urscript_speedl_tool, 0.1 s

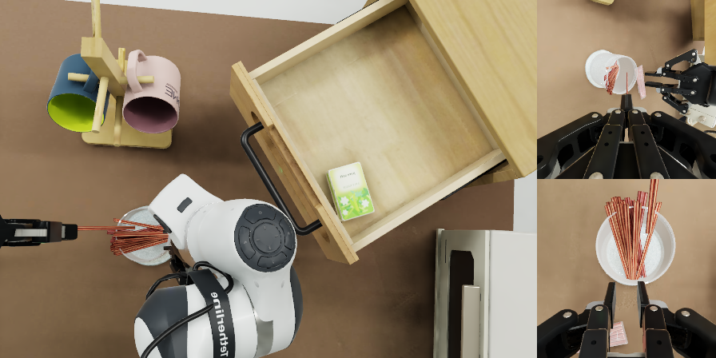R -77 875 -13, -37 93 -3, -3 2 100, 23. L -216 794 -1, 63 78 0, 78 -63 0, 2. Camera 1010, 9 99 10, 100 -9 0

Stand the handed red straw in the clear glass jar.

speedl(in_tool([-0.010, 0.003, 0.029, 0.00, -0.07, 0.00]), a=5) # right
rq_move(188) # right
speedl(in_tool([0.000, 0.000, 0.000, 0.00, 0.00, 0.00]), a=5) # left
rq_move(255) # left
